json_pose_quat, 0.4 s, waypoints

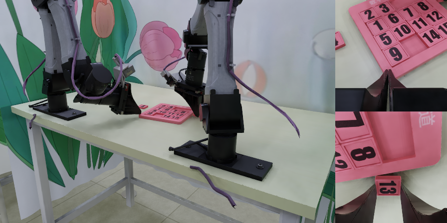R 248 -111 17, 2 14 -99, 100 -8 1, 30. L 121 46 27, 91 -34 -24, -35 -94 -3, 0. Camera -529 -539 295, 78 55 -30, 58 -81 0
{"right": {"position": [0.248, -0.111, 0.017], "rotation": [0.045, -0.734, -0.676, -0.053], "gripper": 0.030}, "left": {"position": [0.121, 0.046, 0.027], "rotation": [0.101, 0.773, -0.149, 0.608], "gripper": 0.000}}

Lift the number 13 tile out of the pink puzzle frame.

{"right": {"position": [0.226, -0.122, 0.045], "rotation": [0.055, -0.700, -0.709, -0.064], "gripper": 0.019}, "left": {"position": [0.110, 0.048, 0.000], "rotation": [0.104, 0.799, -0.200, 0.557]}}
